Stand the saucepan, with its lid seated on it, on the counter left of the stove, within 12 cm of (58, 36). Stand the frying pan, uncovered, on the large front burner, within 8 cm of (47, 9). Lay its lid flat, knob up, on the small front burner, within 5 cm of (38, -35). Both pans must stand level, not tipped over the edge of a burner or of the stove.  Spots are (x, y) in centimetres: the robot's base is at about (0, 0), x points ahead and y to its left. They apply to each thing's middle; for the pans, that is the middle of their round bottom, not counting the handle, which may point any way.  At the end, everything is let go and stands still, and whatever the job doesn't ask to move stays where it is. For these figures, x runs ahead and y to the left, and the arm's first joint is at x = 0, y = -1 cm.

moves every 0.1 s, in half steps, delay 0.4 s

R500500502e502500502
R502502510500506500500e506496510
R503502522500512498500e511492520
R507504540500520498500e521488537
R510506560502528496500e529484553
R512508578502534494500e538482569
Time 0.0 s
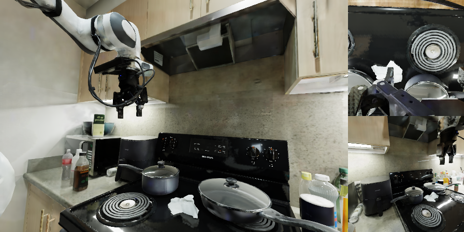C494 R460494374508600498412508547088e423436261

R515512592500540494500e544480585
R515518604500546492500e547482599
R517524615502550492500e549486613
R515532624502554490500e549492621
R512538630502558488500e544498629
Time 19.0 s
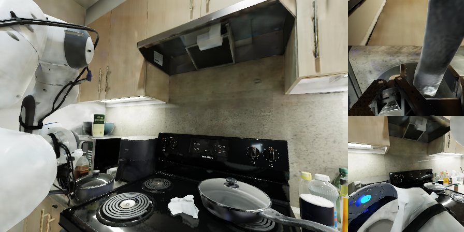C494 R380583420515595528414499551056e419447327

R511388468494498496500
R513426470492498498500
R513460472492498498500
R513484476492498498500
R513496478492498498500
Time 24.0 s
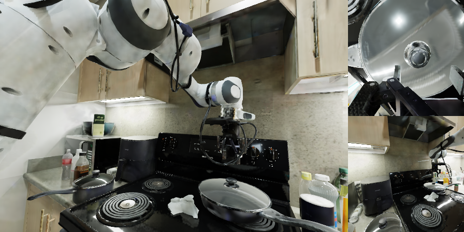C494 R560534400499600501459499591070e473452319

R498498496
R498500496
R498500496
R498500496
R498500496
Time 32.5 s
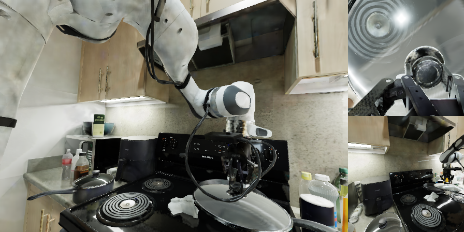C494 R552549366495600496461501592041e464441304

R498476418508496488490
R496476416508496486490
R495478406506496486490
R500476422506496486490
R502494426506496486490
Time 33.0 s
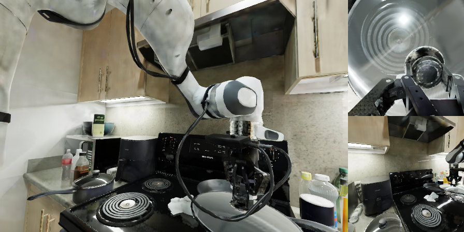C494 R549550351494600497461501592041e458437297

R504514432506496486490
R504528436504496486490
R509544456504494486490
R515546476504494486490
R522542495504494486490
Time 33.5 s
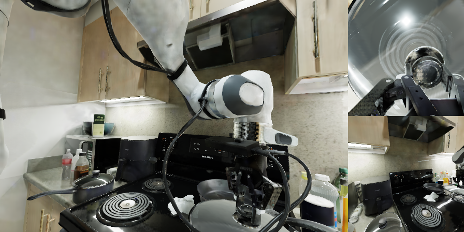C494 R546552338494600498462499592041e453435292

R528534503504496486490
R532524511504496488490
R532514517504496488490
R529506523504496488490
R529500525504496488490
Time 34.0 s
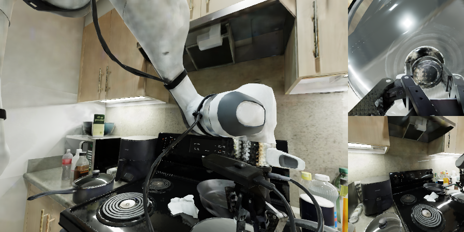C494 R544563332495600498462500592041e454435292

R531498525506496488490
R531492521506498488490
R530496517506498490490
R530500515504498490490
R528502513504498490490
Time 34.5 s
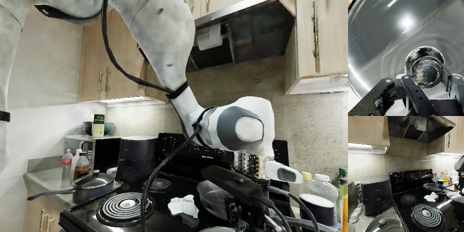C494 R544569333495600497461500592041e458437295

R528502513504498490490
R526500511504498492490
R526500511504498492490
R526500511504498492490
R526500511504498492490
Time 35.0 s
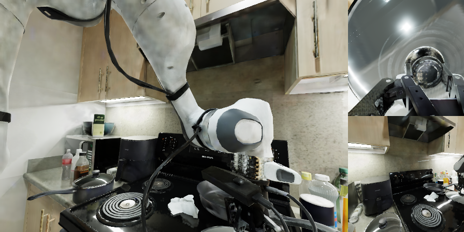C494 R545570335496600498460500592041e459437295

R524500509504498492490
R518498505502498494490
R512498500
R506498496
R504498494
R502498494
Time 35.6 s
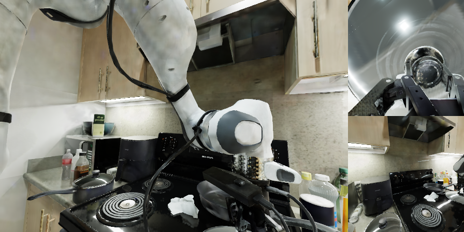C494 R547570336499600499460500592041e459437296

R502498494
R500498494
R500498496
R498498496
R498498498
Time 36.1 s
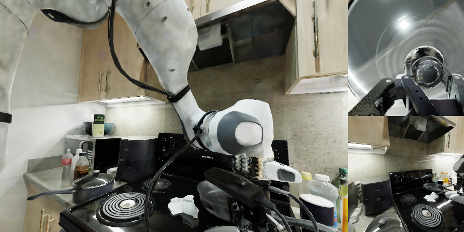C494 R548570337500600500460500592041e460437296

R498498498
R498498498500500500521
R498498498500500500521
R498498498500500500521
R496498498500500500514
R494498500500500500506
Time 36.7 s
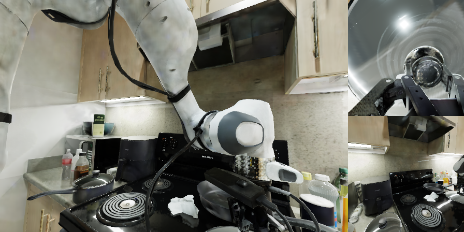C494 R548570336500600500460500591041e460437296

R494498500
R494498500
R494500500
R494500500
R494500500
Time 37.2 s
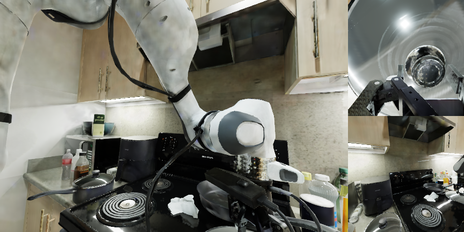C494 R549570336500600500460500592062e460437296

R494502500
R496500500
R496480500
R498458500
R498428500
R496406498
R498384496
R500372496
R502406494
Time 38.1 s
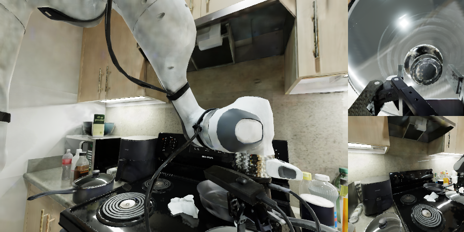C494 R548568337501600501460500591062e458437295

R502444494496504502500
R502480492494504504500
R504500492494504504500
R506506494494504504500
R508504494494504502500
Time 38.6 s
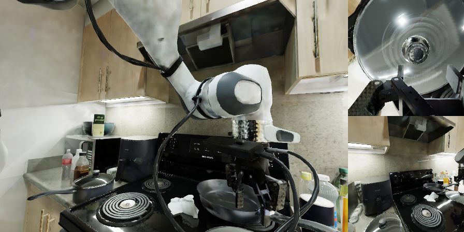C494 R548550337501600502458498591062e449434289

R510504496494504502500
R510502498
R508502500
R506502502
hold
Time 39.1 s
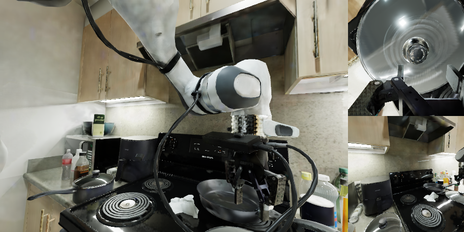C494 R547547336501600501459499591062e448433288

hold
hold
hold
hold
hold
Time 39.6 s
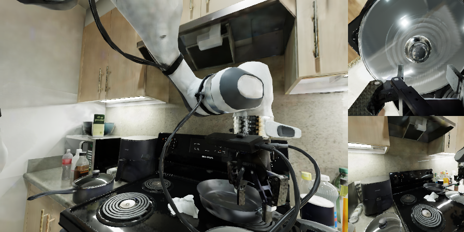C494 R548548336500600499460501592062e450434289

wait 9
R502496514506506500500e502500502
R512494554518522501500e512504510
R529488607534542503500e527508525
R550484655548562503500e543514537
R567484676552572507500e559520550
R573490664550570509500e565524552
R566500628538554509500e561524548
R552508579524534507500e547518535
R539512541512520504500
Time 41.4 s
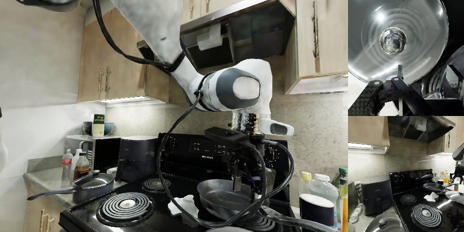C494 R549544347500599512475489596062e450434290

R529510521508512500500
R526508515506508500500
R522508513506506498500
R522510513504506498500
R520510509
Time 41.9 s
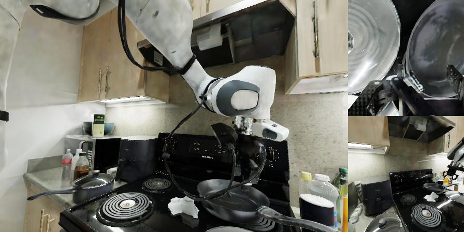C494 R556542367501595532505468595062e456436296

R514510506
R508506504
R504502502
hold
R498496500
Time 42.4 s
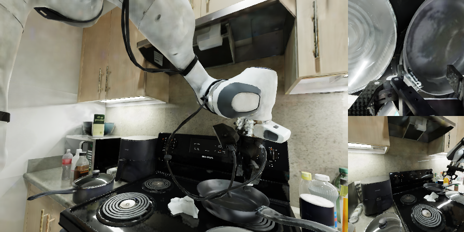C494 R558543369503594533508467594062e458437297

R496496498
R496498498
R496498498
R496498498
R496498498
R496498498
R496498498
R496498496
R496498496
R496498496
R496498496
R496500496
R496500498
R496502498
hold
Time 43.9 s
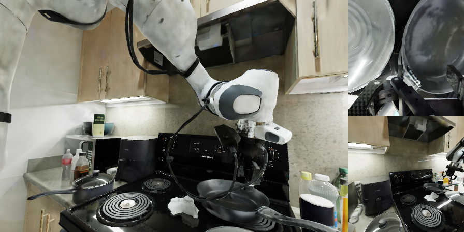C494 R559543369503594534508466594062e459437298

hold
hold
hold
hold
R498524496500500500480
